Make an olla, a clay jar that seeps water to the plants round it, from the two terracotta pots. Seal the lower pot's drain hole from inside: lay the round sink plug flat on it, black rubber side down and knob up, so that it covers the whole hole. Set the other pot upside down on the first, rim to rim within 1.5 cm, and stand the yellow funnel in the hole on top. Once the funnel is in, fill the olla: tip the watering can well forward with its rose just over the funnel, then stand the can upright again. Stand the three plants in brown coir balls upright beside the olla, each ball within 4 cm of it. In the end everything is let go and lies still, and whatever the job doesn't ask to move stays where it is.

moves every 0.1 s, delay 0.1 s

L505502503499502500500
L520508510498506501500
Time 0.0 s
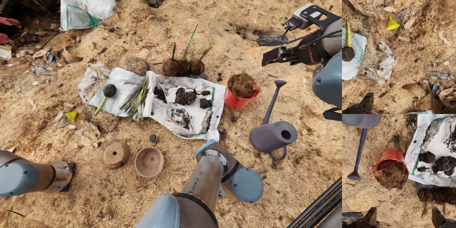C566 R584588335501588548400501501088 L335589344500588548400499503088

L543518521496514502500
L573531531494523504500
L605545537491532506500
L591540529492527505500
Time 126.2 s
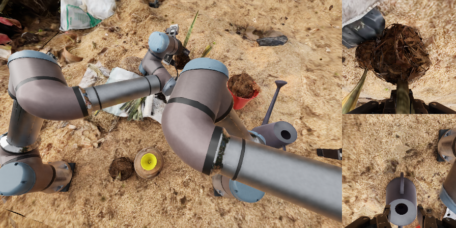C566 R626617266501598522400500506046 L517647420543567560421497561019

L476437486500522500490
L477445486500523500490
L480457488500520500490
L483466490500517500490
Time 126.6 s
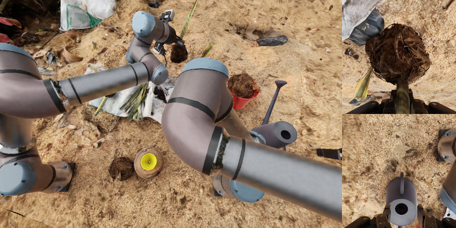C566 R626617266501598522400500506046 L511631417553567552432497573019

L488478493500512500490
L492487496500507500490
L495494498500504500490
L497498499
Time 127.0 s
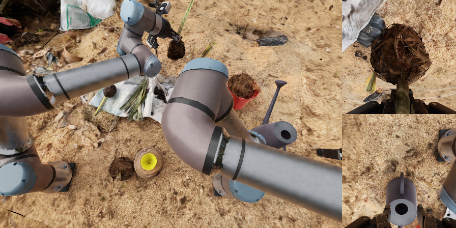C566 R626617266501598522400500506046 L508624415558567546441497581019

L498500499
hold
hold
hold
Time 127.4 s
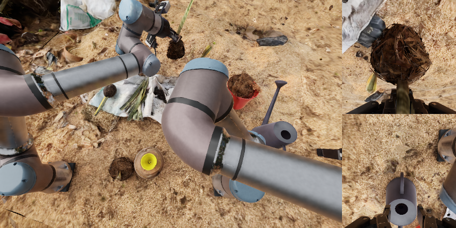C566 R626617266501598522400500506046 L508624415559567545442497581019

hold
L500499497
L501498487500502500490
L501496471500505500490
L500494451500508500490
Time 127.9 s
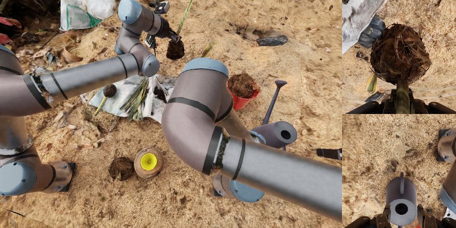C566 R626617266501598522400500506046 L507624414559567545442497581019

L499492429500512500490
L494492409500515501490
L488492391500519501490
L480495375500521501490
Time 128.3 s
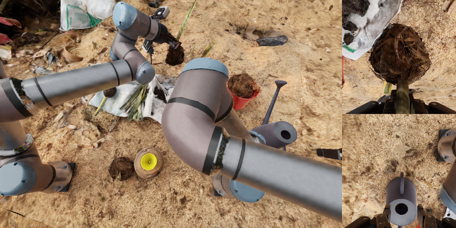C566 R626617266501598522400500506046 L507622399563567539449497586019

L482497400500517501490
L474500392500518500490
L464505385500520500490
L452510370500522500490
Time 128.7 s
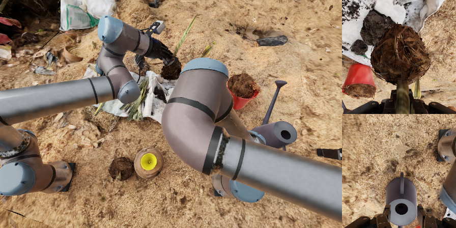C566 R626617266501598522400500506046 L502621373568568529463496593019

L459509395500518500490
L450514389500519500490
L442519387500520500490
L453517411500516500490
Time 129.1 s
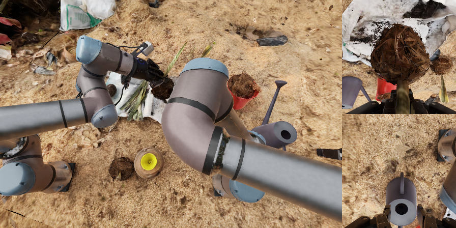C566 R626617266501598522400500506046 L491623345571568518479496598019

L443522405500518500490
L436526404500519500490
L428531400500520500490
L442526421500516500490
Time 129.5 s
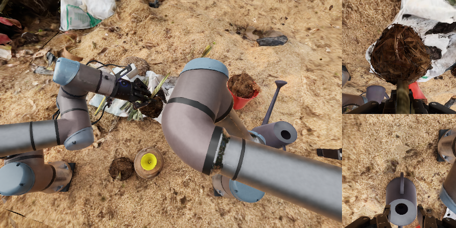C566 R626617266501598522400500506046 L477628322573568507494496600019

L441528425500515500490
L443528432500514499490
L444529437499513499490
L449526446499512499490
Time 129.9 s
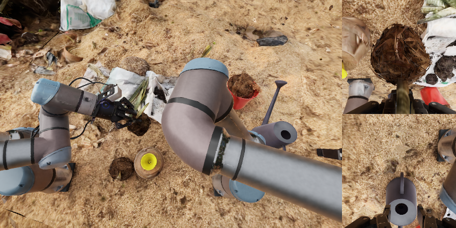C566 R626617266501598522400500506046 L462634303574567497507496600019

L461521459500509500490
L474514473500506500490
L485509484500504500490
L493505491
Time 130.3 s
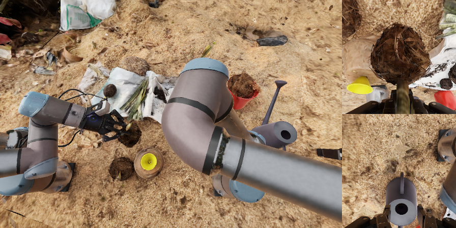C566 R626617266501598522400500506046 L452639292574567491515497599019

L497502496
L499501498
hold
hold
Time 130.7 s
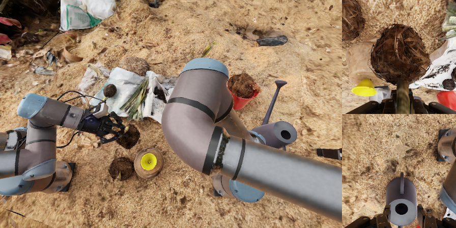C566 R626617266501598522400500506046 L450640291574567490517497599019

L502504500
L504514501
L506528502
L506543502
L505555501
